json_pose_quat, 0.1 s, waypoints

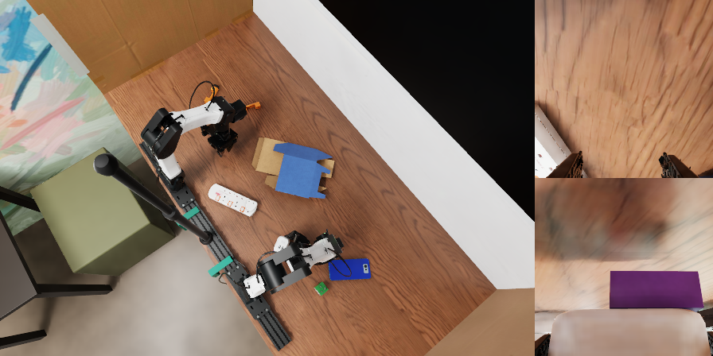R 204 -200 56, -36 56 -74, -86 -50 4, 64. L 232 235 91, -20 -23 -95, 96 12 -23, 34. Camera 56 -272 1349, 19 24 -95, 81 -59 1
{"right": {"position": [0.204, -0.200, 0.056], "rotation": [0.163, -0.805, 0.472, 0.320], "gripper": 0.064}, "left": {"position": [0.232, 0.235, 0.091], "rotation": [0.001, -0.643, -0.750, 0.155], "gripper": 0.034}}

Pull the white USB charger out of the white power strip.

{"right": {"position": [0.189, -0.199, 0.055], "rotation": [0.177, -0.811, 0.467, 0.305], "gripper": 0.024}, "left": {"position": [0.251, 0.276, 0.090], "rotation": [0.012, -0.650, -0.744, 0.154], "gripper": 0.044}}
